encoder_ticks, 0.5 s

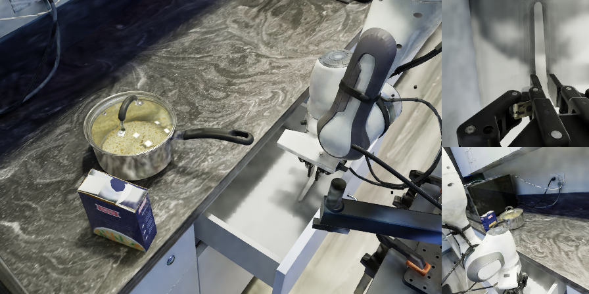R joints -3 34 -2 -144 4 177 82, 416 -48 -149, -4 0 -100, 100 -4 -3, 15. Camera 226 634 699, 38 -55 -75, -83 -56 0
2012,2435,2021,408,2099,4058,2977,15

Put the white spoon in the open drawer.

1994,2461,2036,424,2097,4089,2968,0
